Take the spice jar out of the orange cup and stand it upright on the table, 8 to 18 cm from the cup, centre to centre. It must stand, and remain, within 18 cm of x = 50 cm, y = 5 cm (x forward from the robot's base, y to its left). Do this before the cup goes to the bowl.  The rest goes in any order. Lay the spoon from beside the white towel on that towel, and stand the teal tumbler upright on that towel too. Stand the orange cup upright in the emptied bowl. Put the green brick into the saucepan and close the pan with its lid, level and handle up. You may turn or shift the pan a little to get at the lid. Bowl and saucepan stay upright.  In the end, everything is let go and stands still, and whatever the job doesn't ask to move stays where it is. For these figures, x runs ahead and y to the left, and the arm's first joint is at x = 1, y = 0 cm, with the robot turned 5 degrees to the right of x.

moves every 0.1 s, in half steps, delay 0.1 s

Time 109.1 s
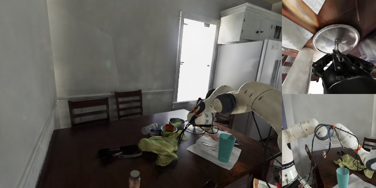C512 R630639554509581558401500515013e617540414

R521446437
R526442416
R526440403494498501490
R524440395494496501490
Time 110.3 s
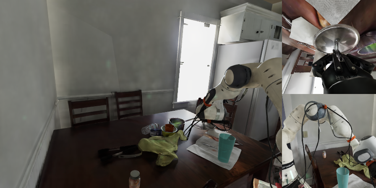C512 R640617534510579560402500518013e621508404

R490460464491494500490
R492476468491494500490
R492484472493494499490
R492482477493494499490
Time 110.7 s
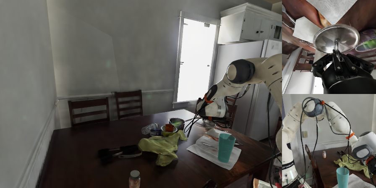C512 R640614532510580560402499518013e621504402

R492480480495492498490
R493478483496494500490
R495480487
R500488491
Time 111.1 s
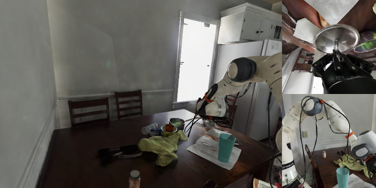C512 R638613530509581559401500516013e621502401

R503496494
R504504498
R504508503
R501506506
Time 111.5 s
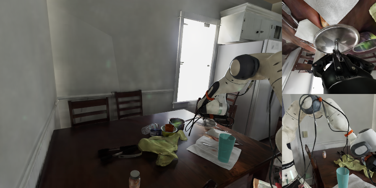C512 R639611528508581558401500515013e622500399

R499504507
R500502509
R500502509
R500502509
R502502508
R502502508
R480502517
R458502528
R434502539
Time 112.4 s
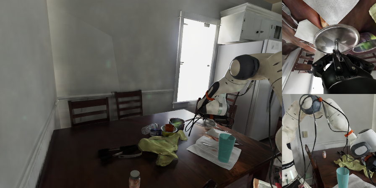C512 R638612529508581558401500514013e621500400

R418502542
R413502545
R416502546
R420500546498506501490
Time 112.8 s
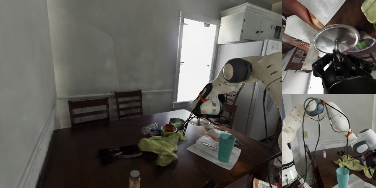C512 R625612534507581558401500512013e614504401

R423500547498506501490
R424500549498506501490
R422500550501506502490
R422502550501506502490
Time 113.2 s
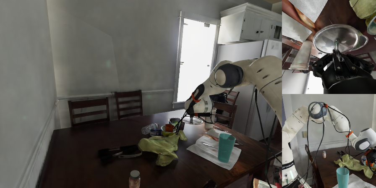C512 R611611540507581558401501512013e606509403

R420502551501506502490
R420502551501506502490
R420502551501506502490
R444502540501506502490
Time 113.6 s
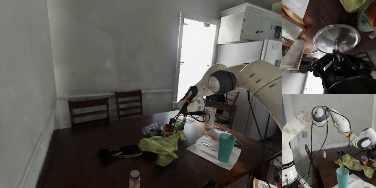C512 R599612546507582557401500512013e600515404

R450506538501506502490
R458510533500506500490
R460512532500506500490
R465518527500506500490
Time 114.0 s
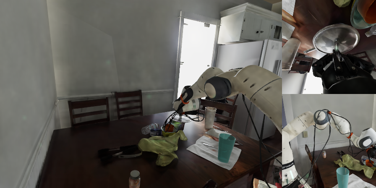C512 R593613549507582557401500512013e597520405

R471520522
R478520518
R485516515
R488514511
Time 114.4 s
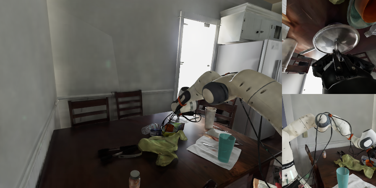C512 R589616551508582557401500512013e596525406

R489514510
R490512507
R490512507
R490512507
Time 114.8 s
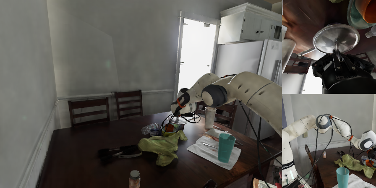C512 R588618552508582557401501513013e595528407

R492506506
R493502504
R495502503
R494502501
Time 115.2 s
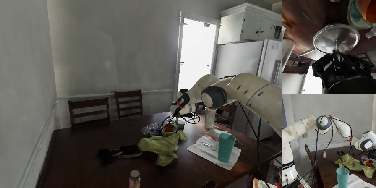C512 R588619553508581558401501513013e595529407

R494502501
R496502500
R496502500
hold
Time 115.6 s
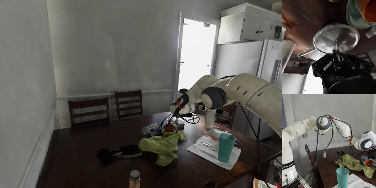C512 R587619553509581557401501514013e595530407

hold
hold
R502502499501500502528
R502502499500500500528
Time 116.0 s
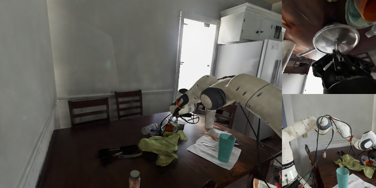C512 R587619553509581557401500515013e594530407

R502502499500500500527
R502502499500500500517
R500502500500500500508
hold
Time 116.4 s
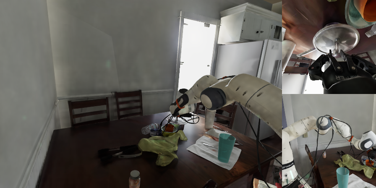C512 R587619553509581557401500515041e594530407

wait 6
R499480489
R497462481
R495432464
R494406445
R494392429
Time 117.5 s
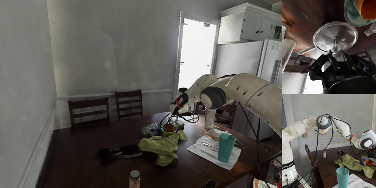C512 R586615553509581558401501515041e593527406

R496388414
R499402411
R500420410494498501500
R502442418494498501500
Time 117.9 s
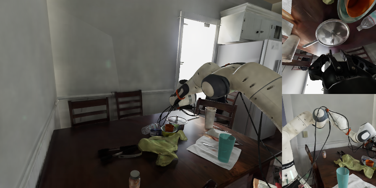C512 R585599548509580559401500516041e591514400

R504456426493496499500
R505476441495496498500
R506488454496496497500
R506496463496496497500
